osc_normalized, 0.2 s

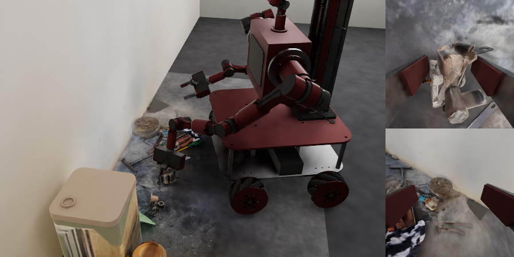R 385 -428 256, 92 -1 -39, 12 -95 30, 92. L 519 78 47, 16 22 -96, 82 -57 1, 61. Camera 537 1561 1355, -8 -82 -56, -99 10 0

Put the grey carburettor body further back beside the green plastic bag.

[0.000, 0.000, 0.000, 0.000, 0.000, 0.000, -0.99, 0.027, 0.005, 0.122, 0.076, 0.060, -0.270, 0.57]
